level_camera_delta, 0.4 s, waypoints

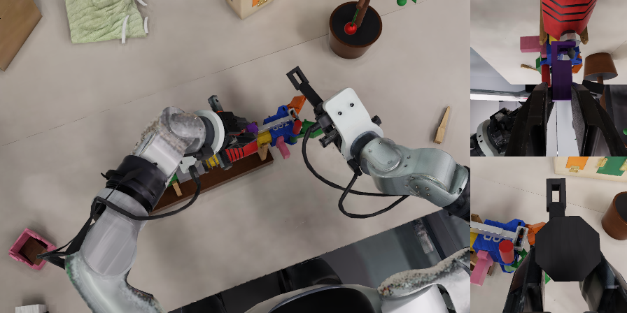R 145 785 318, -38 54 75, 82 -17 55, 22. L 20 780 284, 64 71 29, -41 -1 91, 15. Camera 940, 0 96 30, 100 0 0

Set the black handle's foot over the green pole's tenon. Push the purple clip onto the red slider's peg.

R500500500501500500478 L496501503501498502485
